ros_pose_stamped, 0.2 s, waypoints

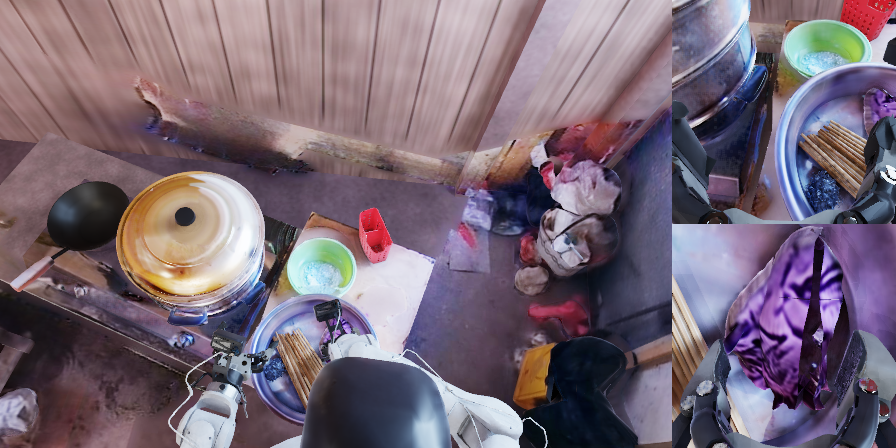R 387 30 56, 34 16 -93, 42 -91 0, 89. L 351 242 208, 95 -16 -28, -17 -99 -3, 120. Camera 65 33 1341, 47 3 -88, 11 -99 2
right_pose: {position: {x: 0.3869, y: 0.0297, z: 0.0558}, orientation: {x: -0.959, y: -0.210, z: -0.188, w: 0.040}}
right_gripper: {position: 0.0891}
left_pose: {position: {x: 0.3507, y: 0.2422, z: 0.2084}, orientation: {x: 0.796, y: -0.076, z: 0.600, w: 0.041}}
left_gripper: {position: 0.1202}

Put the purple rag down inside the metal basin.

right_pose: {position: {x: 0.3834, y: 0.0264, z: 0.0731}, orientation: {x: -0.959, y: -0.210, z: -0.186, w: 0.039}}
right_gripper: {position: 0.0900}
